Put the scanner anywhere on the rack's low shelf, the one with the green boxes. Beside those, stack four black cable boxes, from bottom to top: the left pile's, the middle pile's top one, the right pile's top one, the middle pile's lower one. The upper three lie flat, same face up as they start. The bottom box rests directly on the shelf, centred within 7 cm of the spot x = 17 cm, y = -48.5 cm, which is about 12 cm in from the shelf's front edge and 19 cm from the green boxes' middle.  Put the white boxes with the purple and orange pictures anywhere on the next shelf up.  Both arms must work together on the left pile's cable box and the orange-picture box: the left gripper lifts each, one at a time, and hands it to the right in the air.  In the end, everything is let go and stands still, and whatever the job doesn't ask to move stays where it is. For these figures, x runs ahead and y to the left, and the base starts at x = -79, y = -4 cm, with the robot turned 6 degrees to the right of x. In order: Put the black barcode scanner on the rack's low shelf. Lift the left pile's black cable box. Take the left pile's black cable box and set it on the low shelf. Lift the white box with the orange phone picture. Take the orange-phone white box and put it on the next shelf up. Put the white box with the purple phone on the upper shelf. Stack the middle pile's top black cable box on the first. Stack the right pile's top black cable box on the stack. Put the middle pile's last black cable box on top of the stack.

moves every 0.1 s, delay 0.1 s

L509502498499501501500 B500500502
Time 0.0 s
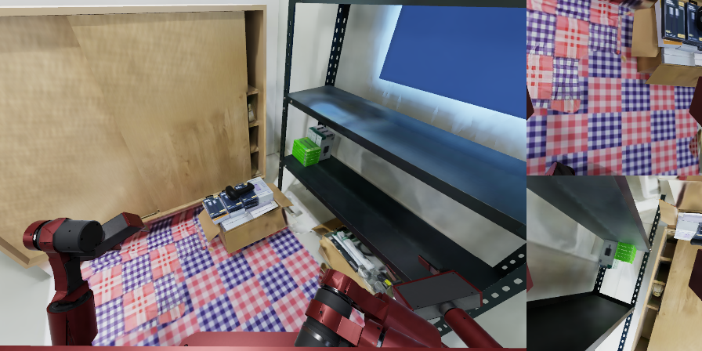C539 R607651337498540591405527486091e536606295 L396648356499583556582469548092e410652275 E500539

L516503495498501502500
L530505491495503504500
L541507488493504505500
L550507486493505506500
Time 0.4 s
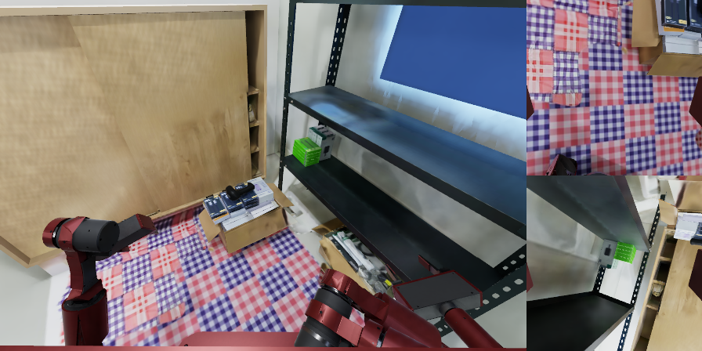C539 R607651337498540591405527486091e536605295 L407649354498586551585475546092e415652275 E500539

L554508485492505506500
L555509484492505506500
L554509484492505506500
L551508485492505506500
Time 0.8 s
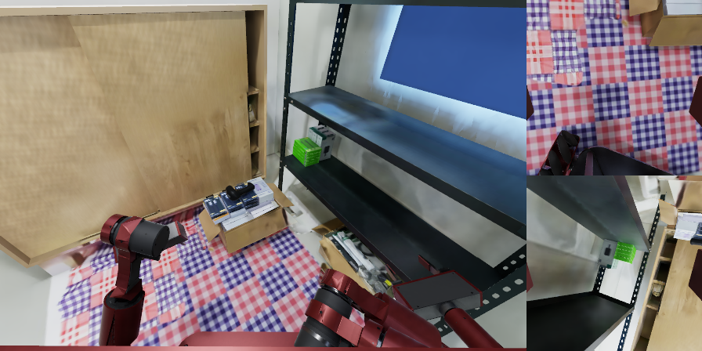C539 R607651337498540591405527486091e536605295 L429652348493591541590489541092e428650275 E500539

L547507487493505505500
L535506491495503504500
L524504493497502503500
L511502496
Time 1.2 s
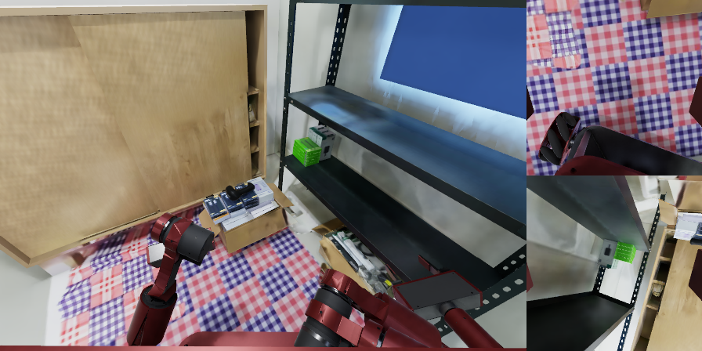C539 R607651337498540591405527486091e536605295 L447655343488594533593499536092e438647274 E500539

L502502499
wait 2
B504503500
B508506500
B512509499
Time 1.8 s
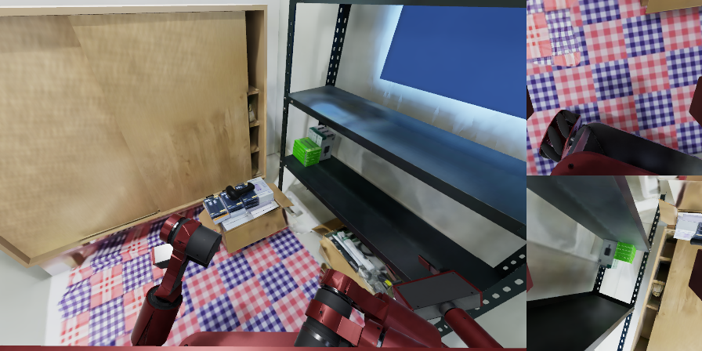C539 R607651337498540591405527486091e536605296 L449655343487594532594501535092e439647274 E500539

B515511499
B516512499
B516512499
B516512499
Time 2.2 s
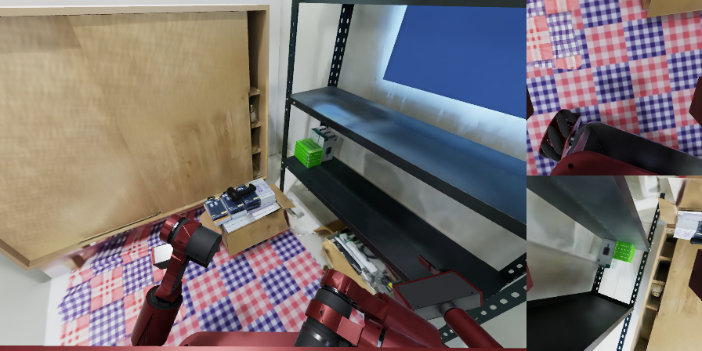C539 R602648333499540591405527487091e531603292 L444653340488594532594501534092e434644271 E500539

B516512499
B516511499
B515511499
B515512499
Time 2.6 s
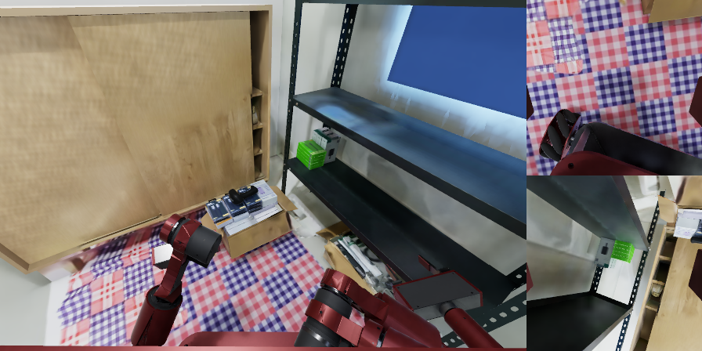C539 R604652335498540591405527486091e533607293 L446657341487594532594501535092e437648272 E500539

B515512499
B516512499
B516512499
B516512499
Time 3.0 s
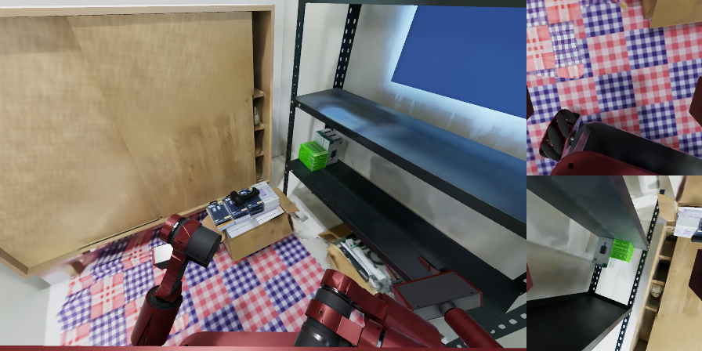C538 R608649336500540592405527488091e536604296 L450654344488594532594501533092e440645276 E500539

B516512499
B516512499
B515512499
B515512499
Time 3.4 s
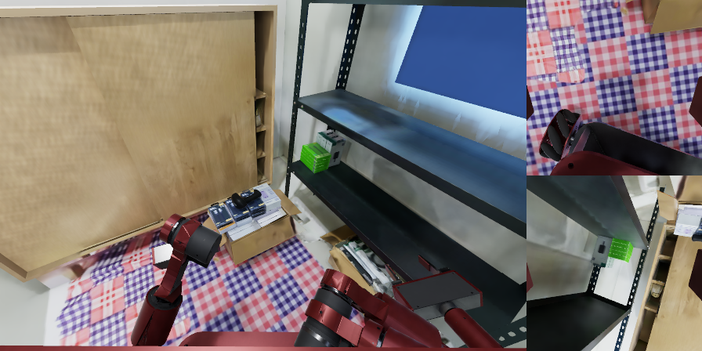C539 R601649333498540591405527486091e531604291 L443654338487594532593501536092e434645269 E500539

B515512499
B516512499
B516512499
B516512499
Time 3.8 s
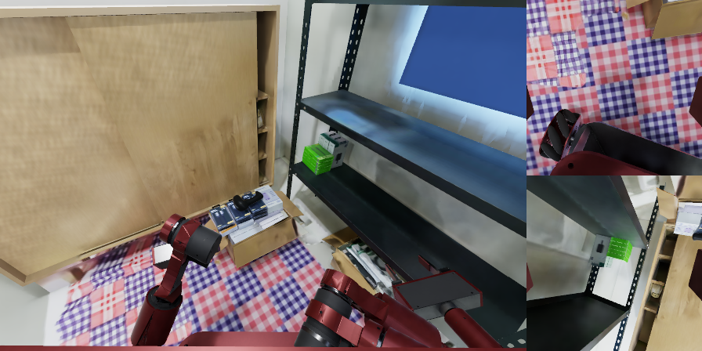C539 R598651333499540591405527487091e527606292 L440656340488594532594501534092e430647271 E500539

B516512499
B516511499
B516511499
B516511499
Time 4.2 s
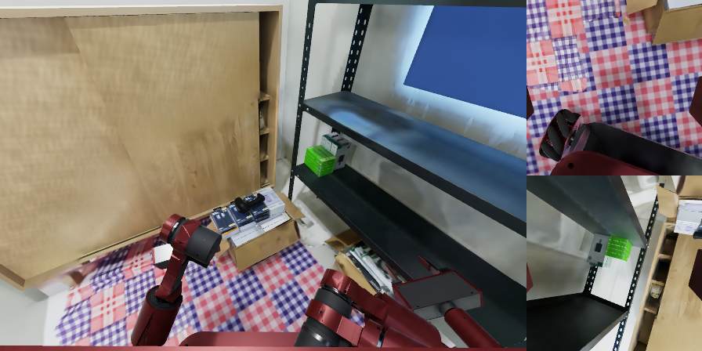C540 R608655329500540592405527488091e537610289 L450660337488594532594501534092e440651268 E500539

B515512499
B515512499
B515512499
B516512499
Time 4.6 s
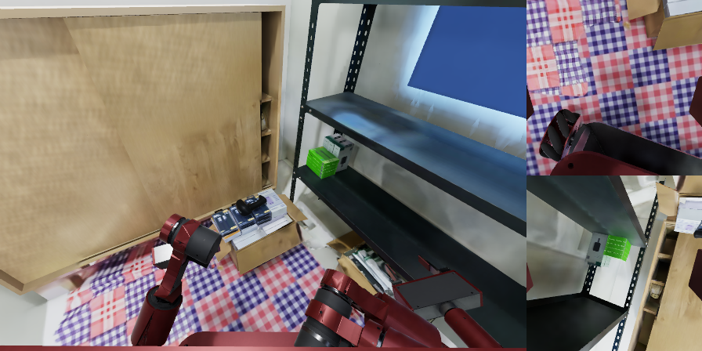C540 R606653332499540591405527487091e535608291 L448658339488594532594501535092e438649270 E500539

B516512499
B516512499
B516512498
B516512499
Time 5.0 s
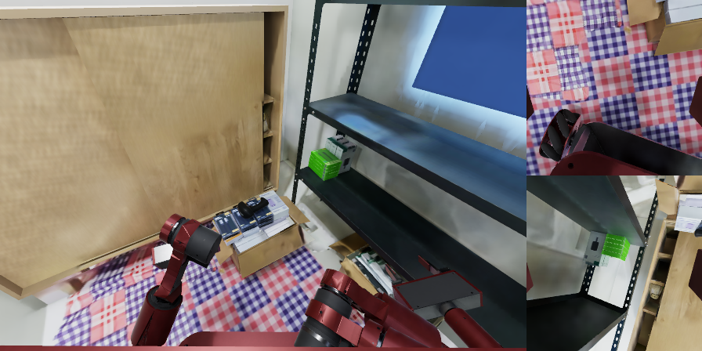C540 R603654332498540591405527486091e532608290 L445658337487594532594501535092e436649268 E500539

B515512499
B515512499
B515512499
B516512499
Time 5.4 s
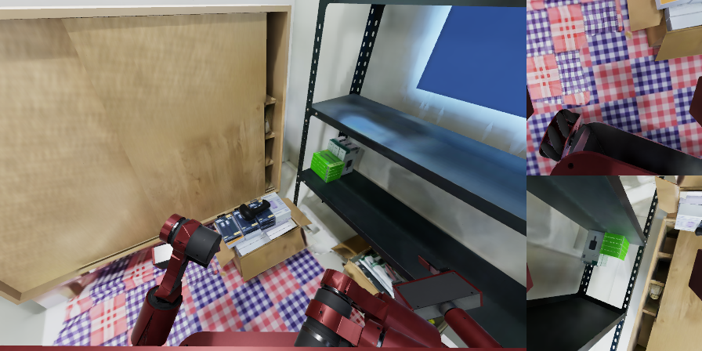C539 R602652338498540591405527486091e531607297 L444657344487594532594501535092e434648275 E500539

B516511499
B516511499
B516512499
B515512499
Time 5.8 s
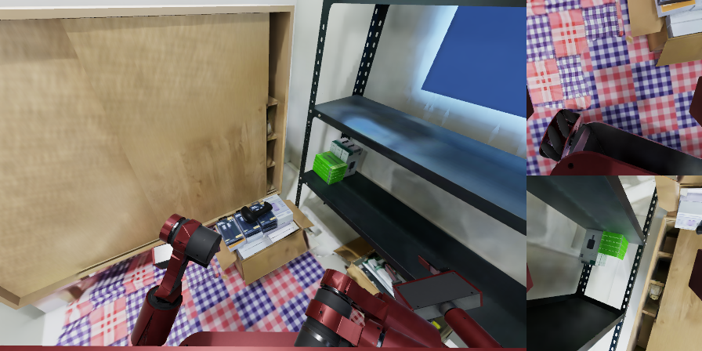C539 R602654333500540592405527488091e531609292 L444659341488594532594501534092e434650272 E500539

B516512498
B516512498
B516512499
B516512499
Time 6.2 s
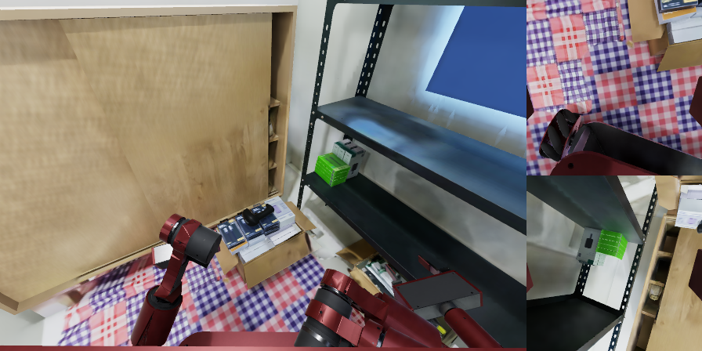C539 R603652335498540591405527486091e533606293 L445656340487594532594501535092e436648271 E500539

B515512499
B515512499
B515512499
B516512499
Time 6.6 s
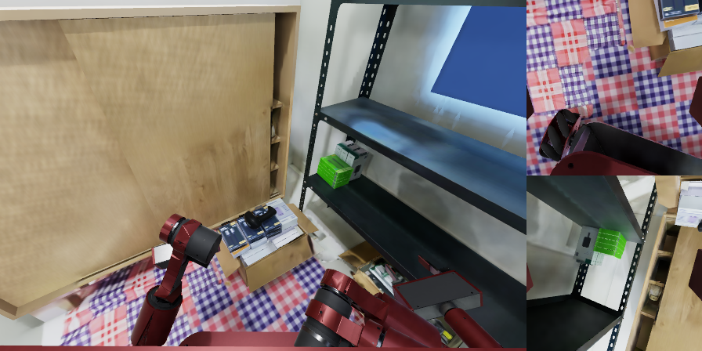C539 R603656332500540592405527488091e532611291 L445661340488594532594501534092e435652271 E500539

B516512499
B516512499
B516512499
B516512498
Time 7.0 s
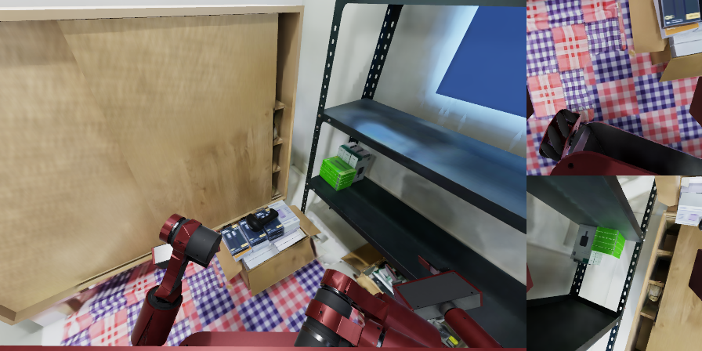C539 R602653334498540591405527486091e531607293 L444657340487594532594501535092e435649271 E500539

B516512499
B516512499
B515512499
B515511499
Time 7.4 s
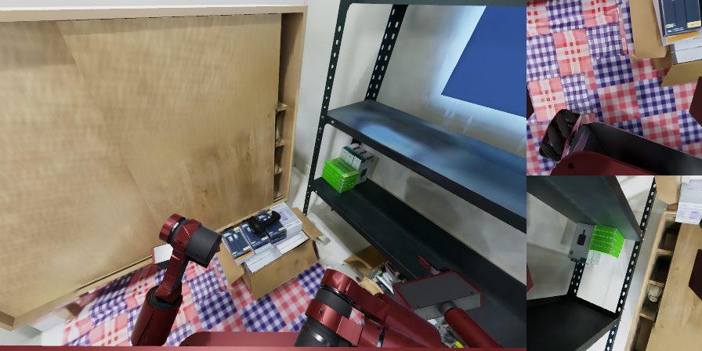C539 R603652334498540591405527486091e532607293 L445657340487594532594501535092e436648271 E500539

B515511499
B516511499
B516512499
B516512498
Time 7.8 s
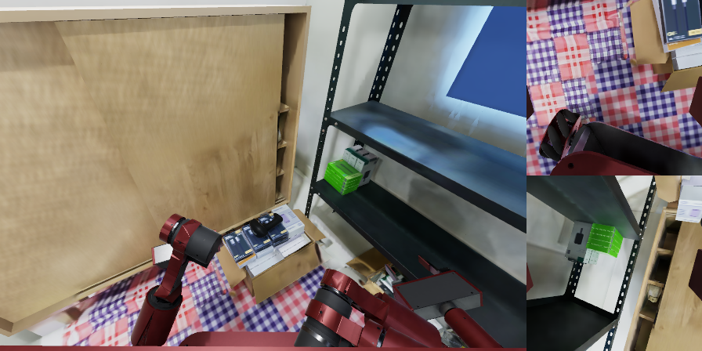C539 R603651333499540591405527487091e532606292 L445656339488594532594501535092e436647271 E500539

B516512499
B516512499
B516512499
B515512499
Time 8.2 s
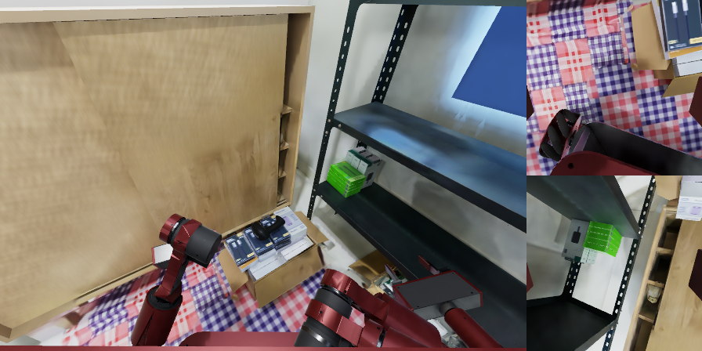C539 R603651336499540591405527487091e532606294 L445656342488594532594501535092e436647273 E500539

B515512499
B515512499
B516512499
B516512499
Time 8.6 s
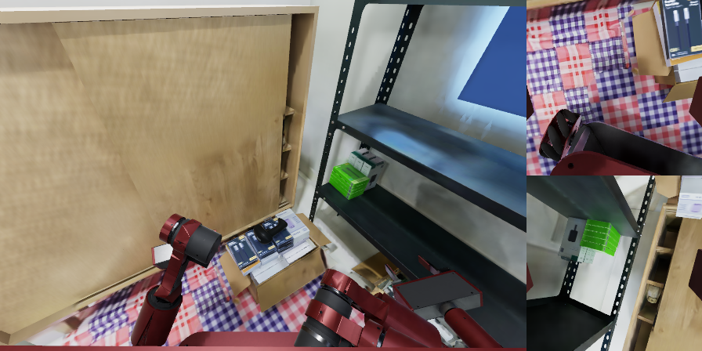C540 R599651333499540592405527487091e528605292 L441656340488594532594501534092e431647272 E500539

B516512498
B516512499
B516512499
B516512499
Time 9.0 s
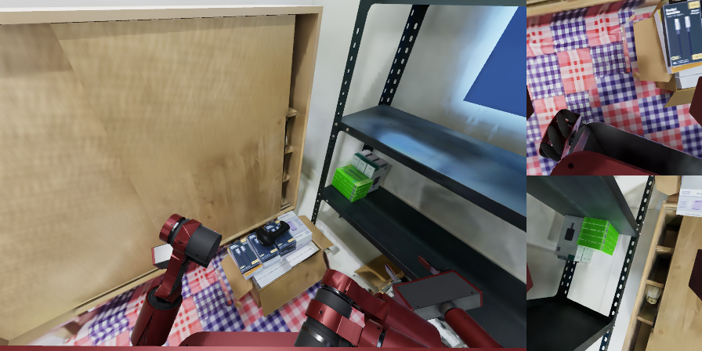C539 R604652333498540591405527486091e533607291 L446657339487594532594501535092e437648270 E500539

B515512499
B515512499
B515512499
B516511499
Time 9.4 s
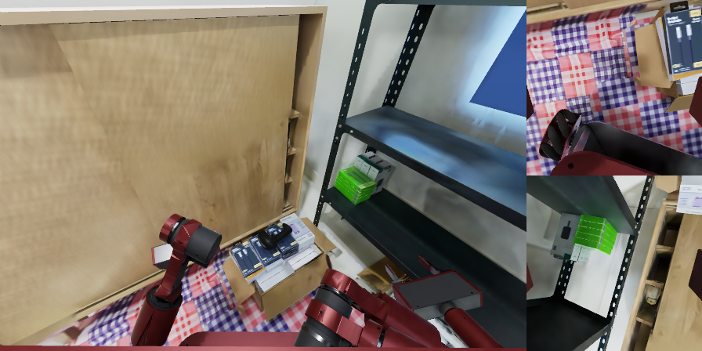C540 R606652332498540591405527486091e535607290 L448657337487594532594501535092e439648268 E500539

B516511499
B516511499
B516512498
B515512498
